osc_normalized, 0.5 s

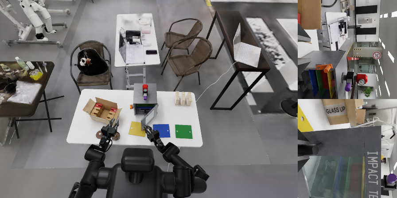R 450 -27 93, 79 57 -21, 59 -81 0, 17. L 438 222 227, 97 -23 -10, -24 -97 0, 29. Camera -106 -48 1380, 56 2 -83, 6 -100 2

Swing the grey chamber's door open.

[-0.086, -0.375, -0.001, 0.000, -0.008, 0.066, 0.80, 0.000, 0.000, 0.000, 0.000, 0.000, 0.000, 0.47]
